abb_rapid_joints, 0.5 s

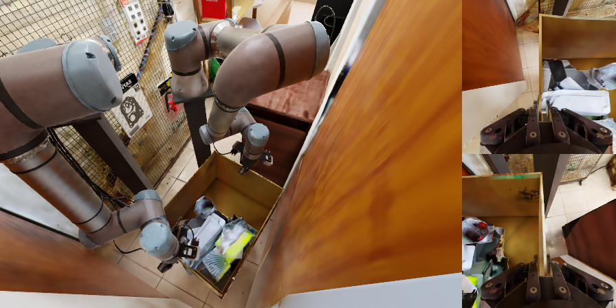R joints -80 -18 134 -200 -93 -27, -282 -384 -121, 8 6 -99, 60 -80 0, 23. L joints -81 -21 97 -165 -90 -27, -561 -6 -125, 0 0 -100, 60 -80 0, 22. Camera -752 -154 746, 55 -18 -81, -30 -95 0
T_ROB_R: MoveAbsJ [-80.4,-18.0,134.2,-200.2,-92.8,-26.6], vmax, fine, tool0;
T_ROB_R: g_MoveTo 22.6;
T_ROB_L: MoveAbsJ [-80.9,-20.9,97.0,-165.4,-90.2,-27.1], vmax, fine, tool0;
T_ROB_L: g_MoveTo 22.0;

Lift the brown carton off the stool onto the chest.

T_ROB_R: MoveAbsJ [-80.4,-17.1,133.7,-200.7,-92.8,-26.6], vmax, fine, tool0;
T_ROB_R: g_MoveTo 22.1;
T_ROB_L: MoveAbsJ [-80.9,-20.3,96.6,-165.6,-90.2,-27.0], vmax, fine, tool0;
T_ROB_L: g_MoveTo 21.8;
